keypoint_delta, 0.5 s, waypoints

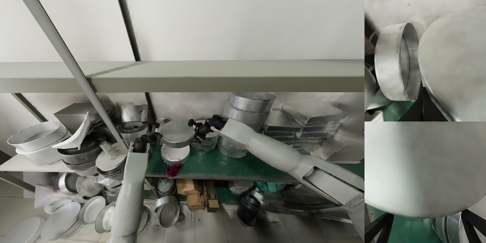R 75 494 504, -51 79 35, 35 -18 92, 89. L -169 503 526, 25 46 85, 93 12 -34, 0. Base. Camera 730, -1 60 80, 100 1 0

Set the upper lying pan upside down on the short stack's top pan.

R542504493486492529526492519 L532500557538500480534500492 B500500500
